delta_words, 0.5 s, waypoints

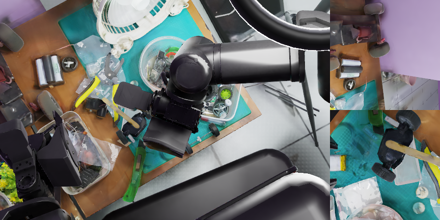R 22 1178 183, 1 100 0, 34 0 94, 37. L -284 1066 177, -27 59 76, 94 0 33, 105. Camera 1246, 0 98 18, 100 0 0

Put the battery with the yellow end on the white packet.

R right 2 down 18 near 3 tipaway 0 open 1
